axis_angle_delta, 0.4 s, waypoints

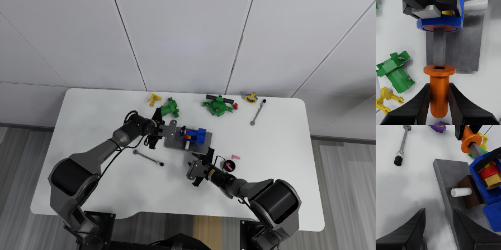R 273 -50 53, 54 59 -60, 84 -37 39, 37. L 387 88 88, 29 -19 -94, -94 13 -32, 26. Camera 58 -45 958, 38 3 -92, 5 -100 -1

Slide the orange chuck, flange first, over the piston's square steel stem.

right position: -0.1 0.0 0.0; rotation: -0.63 -0.67 0.40 0.6; gripper: 3.8
left position: -0.1 -0.4 0.2; rotation: 0.28 -0.37 -0.89 0.2; gripper: 0.0
